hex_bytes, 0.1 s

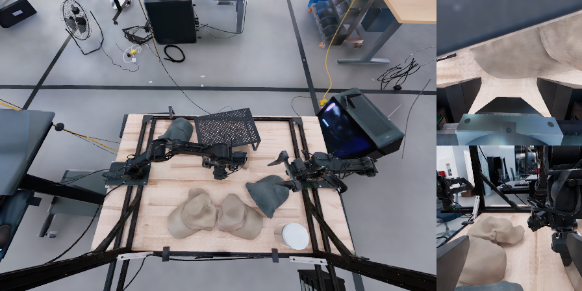R 243 736 213, -98 0 -19, -19 5 98, 80. L 10 896 304, -2 99 12, 100 3 -8, 80. Camera 927, 0 90 43, 100 0 0

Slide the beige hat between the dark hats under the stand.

8008008008008008000007E17FA7397FE7F680A000
